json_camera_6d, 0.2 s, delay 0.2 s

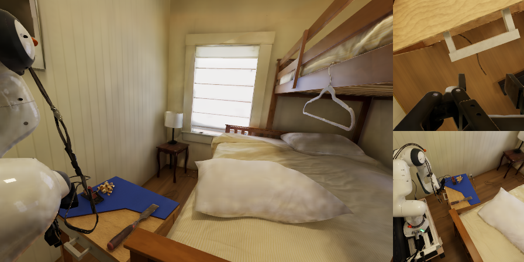R -532 412 608, 0 92 39, 67 29 -68, 49. Camera 538, 7 -97 -24
{"arm": {"position": [-0.532, 0.412, 0.608], "rotation": [0.743, -0.260, 0.616, 0.669, 0.292, -0.684], "gripper": 0.049}}

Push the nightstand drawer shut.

{"arm": {"position": [-0.517, 0.353, 0.578], "rotation": [0.735, -0.253, 0.629, 0.678, 0.268, -0.685], "gripper": 0.048}}
